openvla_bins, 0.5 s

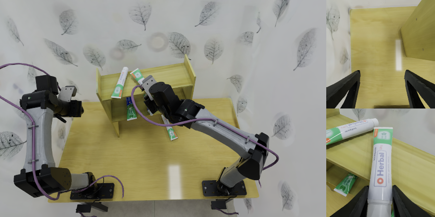R -52 -66 768, -42 -41 81, 79 -60 11, 29. L -391 11 811, 1 14 99, 100 -1 -1, 60. Camera 959, -2 -57 -82

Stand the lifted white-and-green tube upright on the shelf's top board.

133 172 120 160 128 119 54 171 141 106 132 128 84 172
